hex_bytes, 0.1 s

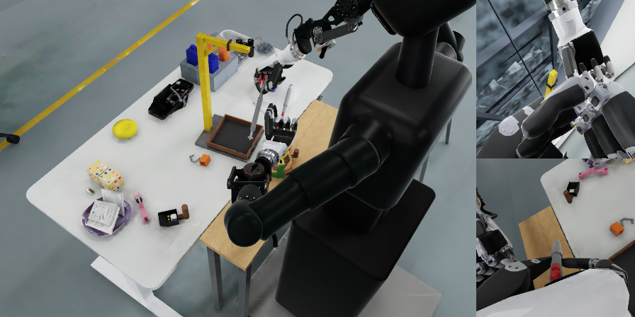R 75 823 910, -43 65 -62, -53 37 76, 10, tips -15 129 190, -16 167 199, -26 128 150, -48 134 143, -69 139 137. L 102 802 831, -29 -46 84, 42 73 54, 25, tips 57 133 191, 60 180 201, 60 135 146, 80 139 136, 101 145 128. Camera 1143, 0 78 62, 100 0 0

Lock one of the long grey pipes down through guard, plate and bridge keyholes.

800800800800800800FFF8008008008008008008008008008008008008008008007BD84080180A744781B12800800800800800800800800800800800800800800800
